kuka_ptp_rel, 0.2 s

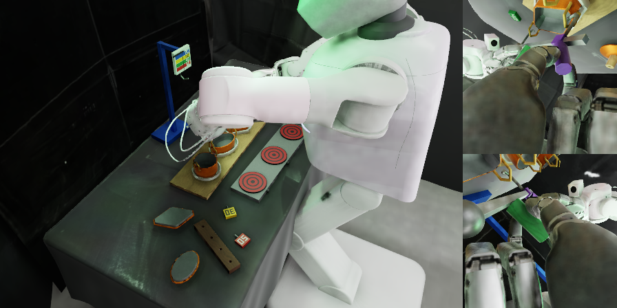R joints 47 -65 12 105 -75 -26 4, 417 -115 129, 15 82 -56, -99 13 -7, 16, tips -41 -83 196, -40 -108 195, -24 -79 95, -4 -82 90, 15 -87 80. L joints 106 -31 -47 90 -55 -23 11, 458 -1 135, -13 -57 -81, 94 -34 9, 13, tips -42 85 193, -42 107 193, -25 78 98, -4 80 93, 15 85 83. Camera -16 879 870, 32 -66 -68, -90 -43 -2

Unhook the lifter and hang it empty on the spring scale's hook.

R: PTP_REL {A1 -0.20, A2 -0.53, A3 0.04, A4 0.11, A5 0.27, A6 -0.09, A7 0.52}
R: GRIP(0.0)
L: PTP_REL {A1 0.16, A2 -0.38, A3 -0.11, A4 -0.04, A5 -0.04, A6 0.20, A7 0.34}
L: GRIP(0.0)
